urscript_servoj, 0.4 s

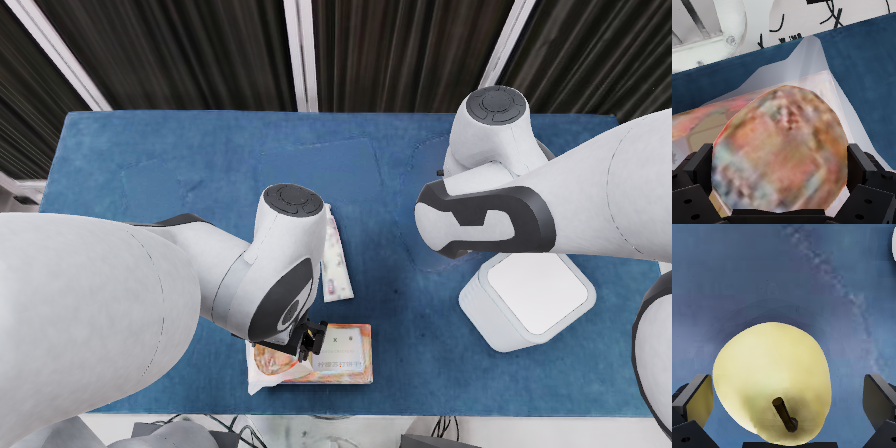R joints -2 14 12 -142 -19 152 64, 461 -178 61, -2 -10 -99, -99 -11 3, 85. L joints -34 -6 4 -166 -9 136 124, 197 111 71, -40 10 -91, 20 98 2, 71. Camera 110 11 853, 37 4 -93, 10 -100 0
servoj([-0.0432, 0.2452, 0.2028, -2.4713, -0.3237, 2.6580, 1.1183]) # right
rq_move(0) # right
servoj([-0.5957, -0.0993, 0.0710, -2.8906, -0.1643, 2.3806, 2.1676]) # left
rq_move(43) # left

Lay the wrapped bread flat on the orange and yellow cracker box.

servoj([-0.0280, 0.2744, 0.1821, -2.4499, -0.3882, 2.6686, 1.1763]) # right
servoj([-0.6079, -0.0870, 0.0654, -2.9052, -0.1968, 2.4043, 2.1858]) # left
rq_move(41) # left
